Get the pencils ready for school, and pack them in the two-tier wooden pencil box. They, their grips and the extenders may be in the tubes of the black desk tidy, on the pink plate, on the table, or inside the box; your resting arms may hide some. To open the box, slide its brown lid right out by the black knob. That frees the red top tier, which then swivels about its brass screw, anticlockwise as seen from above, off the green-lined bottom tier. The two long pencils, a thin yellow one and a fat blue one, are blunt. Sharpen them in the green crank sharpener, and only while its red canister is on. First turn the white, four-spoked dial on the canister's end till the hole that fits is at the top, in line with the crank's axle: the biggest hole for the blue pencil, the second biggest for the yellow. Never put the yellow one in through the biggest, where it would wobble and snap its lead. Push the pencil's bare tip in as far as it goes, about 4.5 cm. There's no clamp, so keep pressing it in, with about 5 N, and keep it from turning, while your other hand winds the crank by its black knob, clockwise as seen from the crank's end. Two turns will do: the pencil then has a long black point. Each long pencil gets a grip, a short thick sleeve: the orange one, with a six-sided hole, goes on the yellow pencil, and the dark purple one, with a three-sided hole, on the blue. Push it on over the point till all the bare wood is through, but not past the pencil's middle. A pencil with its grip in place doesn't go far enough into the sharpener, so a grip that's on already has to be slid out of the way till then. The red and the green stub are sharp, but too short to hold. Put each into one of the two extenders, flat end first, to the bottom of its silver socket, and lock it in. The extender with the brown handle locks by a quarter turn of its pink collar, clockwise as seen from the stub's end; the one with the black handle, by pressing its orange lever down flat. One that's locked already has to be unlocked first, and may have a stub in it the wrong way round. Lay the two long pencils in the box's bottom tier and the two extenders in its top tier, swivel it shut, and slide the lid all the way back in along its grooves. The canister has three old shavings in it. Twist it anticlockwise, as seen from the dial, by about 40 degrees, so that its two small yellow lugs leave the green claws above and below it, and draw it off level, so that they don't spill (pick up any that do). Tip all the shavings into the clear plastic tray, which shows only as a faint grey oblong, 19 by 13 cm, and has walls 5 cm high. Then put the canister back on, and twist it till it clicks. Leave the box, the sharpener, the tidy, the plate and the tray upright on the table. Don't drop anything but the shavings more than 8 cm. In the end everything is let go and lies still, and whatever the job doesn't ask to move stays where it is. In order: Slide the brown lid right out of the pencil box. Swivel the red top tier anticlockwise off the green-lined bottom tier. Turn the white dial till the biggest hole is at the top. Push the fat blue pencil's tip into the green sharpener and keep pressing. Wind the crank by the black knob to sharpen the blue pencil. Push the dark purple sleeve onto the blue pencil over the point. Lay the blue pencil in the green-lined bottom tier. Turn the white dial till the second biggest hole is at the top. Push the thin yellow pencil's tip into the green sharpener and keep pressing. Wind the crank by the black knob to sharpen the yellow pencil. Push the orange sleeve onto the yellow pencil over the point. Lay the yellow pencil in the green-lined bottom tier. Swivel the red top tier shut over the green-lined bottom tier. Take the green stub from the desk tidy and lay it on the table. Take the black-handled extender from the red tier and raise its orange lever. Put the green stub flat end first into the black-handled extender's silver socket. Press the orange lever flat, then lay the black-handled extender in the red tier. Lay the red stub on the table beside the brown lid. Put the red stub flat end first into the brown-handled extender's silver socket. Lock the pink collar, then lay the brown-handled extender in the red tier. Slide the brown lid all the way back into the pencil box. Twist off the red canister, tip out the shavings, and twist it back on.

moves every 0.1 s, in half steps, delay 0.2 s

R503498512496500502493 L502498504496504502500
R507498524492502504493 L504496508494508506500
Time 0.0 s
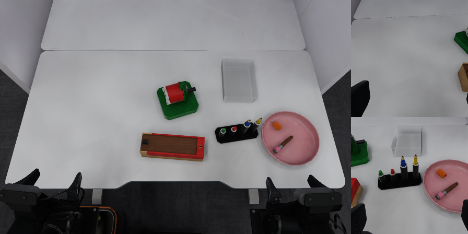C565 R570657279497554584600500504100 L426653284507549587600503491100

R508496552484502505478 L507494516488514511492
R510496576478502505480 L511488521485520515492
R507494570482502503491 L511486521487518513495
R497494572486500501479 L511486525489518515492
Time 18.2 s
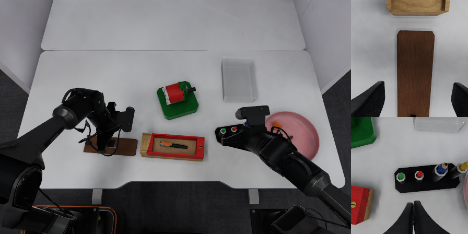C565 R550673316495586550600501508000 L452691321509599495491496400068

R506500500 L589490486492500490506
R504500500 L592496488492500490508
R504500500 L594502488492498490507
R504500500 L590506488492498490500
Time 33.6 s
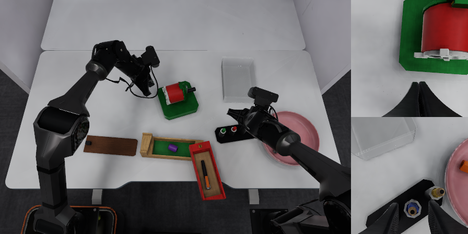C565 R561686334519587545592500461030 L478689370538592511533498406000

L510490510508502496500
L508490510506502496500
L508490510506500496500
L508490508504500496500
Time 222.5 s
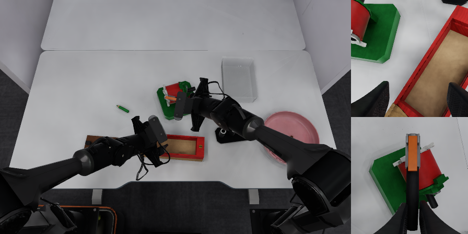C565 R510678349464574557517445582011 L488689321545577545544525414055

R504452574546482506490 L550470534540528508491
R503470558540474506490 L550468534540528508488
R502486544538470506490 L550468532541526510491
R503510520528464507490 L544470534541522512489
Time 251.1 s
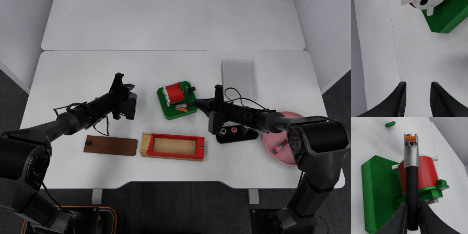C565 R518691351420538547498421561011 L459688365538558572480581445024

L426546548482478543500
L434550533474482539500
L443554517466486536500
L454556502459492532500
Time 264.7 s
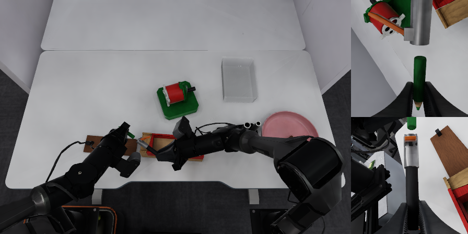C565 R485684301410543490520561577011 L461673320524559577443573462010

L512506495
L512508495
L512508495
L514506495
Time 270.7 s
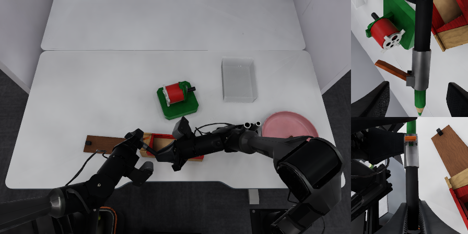C565 R485684301410543489519561577011 L469677314523560577443572461059

L524506493
L524506493
L528506491
L530508491
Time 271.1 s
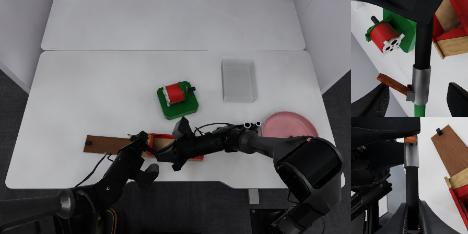C565 R485684301410543489520560577011 L472678314521559578444572460059

L526508491500506500500
L524508491
L524506491
L520504493
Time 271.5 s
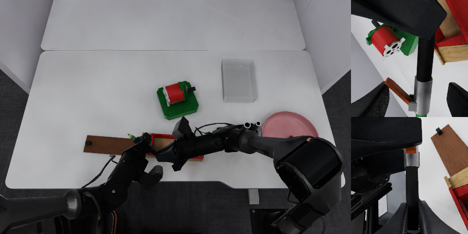C565 R485684301410543489520560577011 L474679312522559578444573460059

L514502497
L508502500500504500460
L508502500500504500460
L502504500500502502460
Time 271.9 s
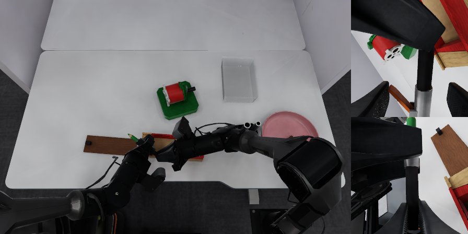C565 R485684301410543489519560577011 L477679312523559578443573462045

L502504500498500502473
L504500502500500500481
L504500502500502500481
L504500500500500500481
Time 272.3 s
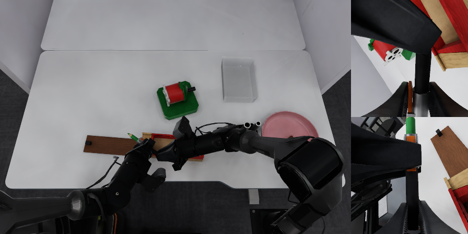C565 R485683301410543489520560577011 L476680312523559577443572462020

hold
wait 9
L502500500500502500509
hold
hold
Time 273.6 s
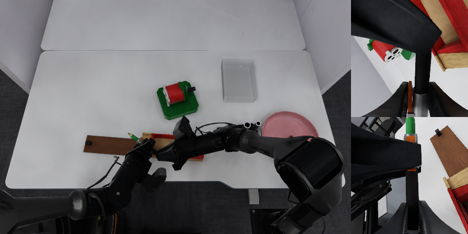C565 R485684301410543490520560577011 L477680312522559577442572461020

hold
hold
L502500500500502500514
L502500500500502500510
hold
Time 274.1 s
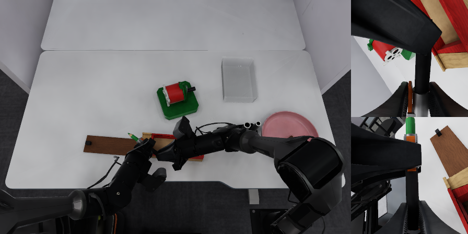C565 R485684301410543489520561577011 L477680312523559577443572462025

L492502500
L492502500
L492502500
L492502502
L492502502
L494500500
L494500502
L496500502
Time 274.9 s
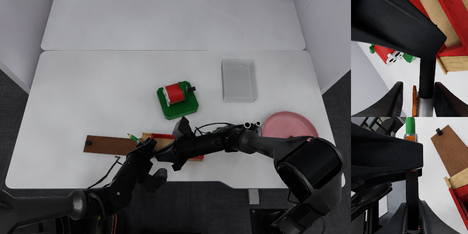C565 R485684301410543489520561577011 L478680311524559577442572462031

R500500502 L494496496
R498498504502500502490 L494490490
R489490521510504504490 L491480476
R482482537518508505490 L488474465
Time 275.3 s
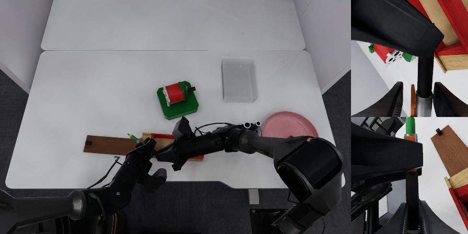C565 R485684301410543489520560577011 L477680311524559577442572463031

R473472557526510505490 L488478467
R467468568530512505490 L491484474
R469472562528512505490 L493490480
R469472562528512505490 L497494488
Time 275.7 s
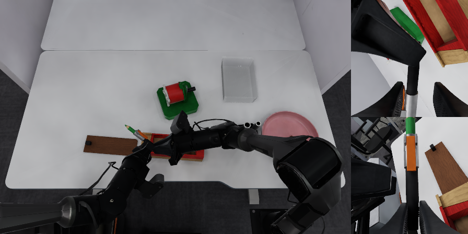C565 R481680309408540499522551583011 L475676306524559577442572463031

R467470566530512505490 L500496494
R469472562528512503490 L502498496
R473468565530514501490 L502498496
R475468569530516501490 L502498496
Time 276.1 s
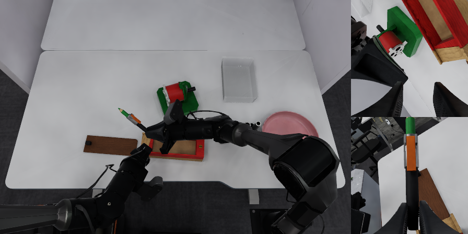C565 R475675320408536512526537589011 L475675305523559578442572463031

R479472561526514499490 L502498496
R485470563528518499490
R487468569530520497490
R491474557526518497490
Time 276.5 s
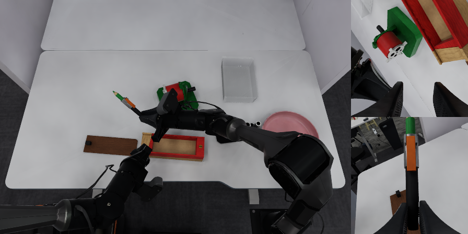C565 R472670331409533525534523591011 L475675305523559577442572462031

R495474562526520493490
R499472568527524489490
R500478552522518491490
R509482554519520485490
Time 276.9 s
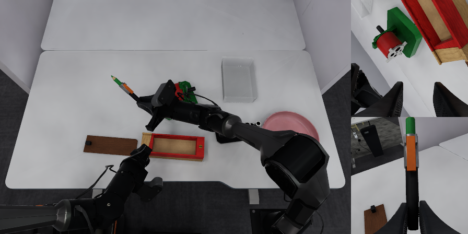C565 R470665342414531541545507589011 L475675305523559577442572462031

R515484559521522481490
R525492563521526473490
R533500558516526467490
R542518544508522462490
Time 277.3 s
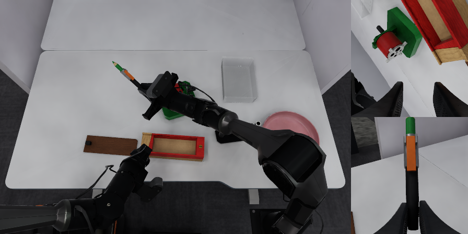C565 R473663353423533555555491583011 L475675305523559577442572462031

R547530530502518458490
R555542513496512456490
R560548501492508456490
R555544487488504461490
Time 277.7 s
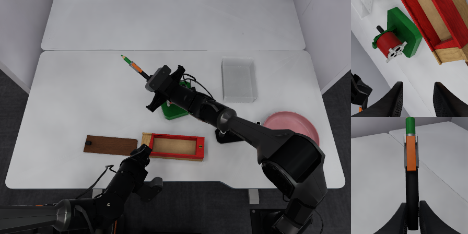C565 R480668359439547564560475576011 L475675305523559577442572462031

R539528482489498473490
R537532468483490473490
R525520473487490483490
R530526463483488483490
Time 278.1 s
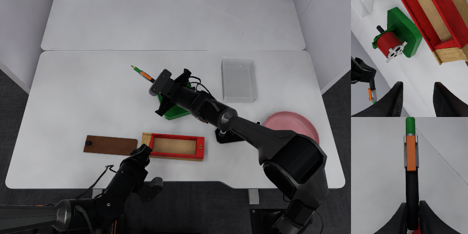C565 R487675356449563559554470578011 L475675305523559577442572462031

R536534452479488481490
R534532456483490483490
R533536446479486483490
R535536438477482483490
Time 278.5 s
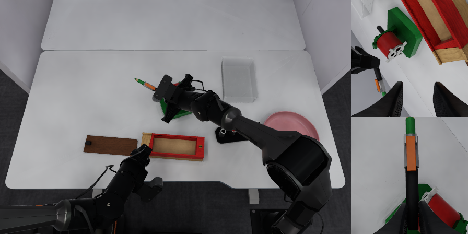C565 R491681350453573549545472585011 L475675305523559577442572462031

R533530442479482485490
R533530436477482487490
R535530428475482489490
R533526430478482491490
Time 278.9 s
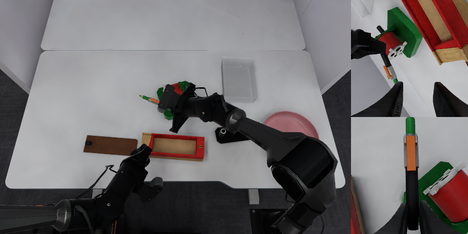C565 R496686341455582536535479592011 L475675305523559577442572462031

R534526424476480493490
R536524420476480493490
R536522418476480495490
R532520422476482497490
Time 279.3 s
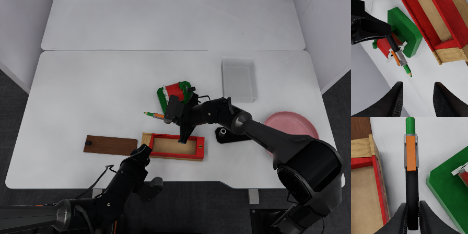C565 R501691330456587520524490597011 L475675305523559577442572462031

R529516433480484499490
R525512443482486499490
R522508453486490499490
R518506459488492499490
